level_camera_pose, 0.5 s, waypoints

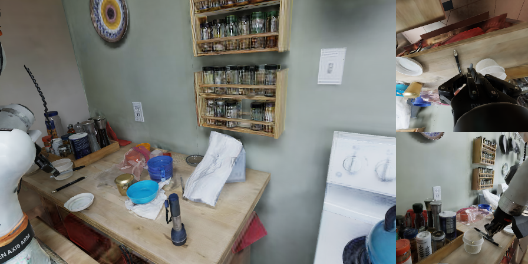R -636 446 826, 30 90 31, -66 -4 75, 10. Camera 508, -3 35 94, 100 8 0
R341612456530590531434496575010

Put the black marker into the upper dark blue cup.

R394591457506599513481488597000
